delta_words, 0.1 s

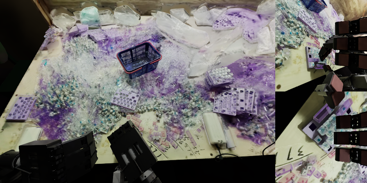R -47 575 68, -81 58 8, 21 16 96, 31, tips -22 93 159, -33 124 152, -39 143 128, -37 162 102. L -158 468 19, 74 42 -52, -66 35 -66, 31, tips -19 -100 155, -32 -131 149, -39 -149 123, -38 -168 97. Camera 619, 1 85 53, 100 -2 0

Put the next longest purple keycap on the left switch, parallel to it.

R right 1 up 5 close 1t499500500m500500500 L right 0 close 1t500500500i500500500m500500500r500500500
